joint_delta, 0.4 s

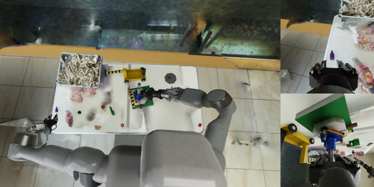R joints 13 64 -108 69 -101 -27 17, 490 57 138, 18 85 -50, -98 21 0, 22. L joints 24 -15 90 -55 -119 -29 17, 301 710 48, 68 16 -71, 23 -97 -1, 38. Camera 70 47 1388, 32 0 -95, 5 -100 1

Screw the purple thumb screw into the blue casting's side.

R500500500500500500500478 L507475495534486508510499
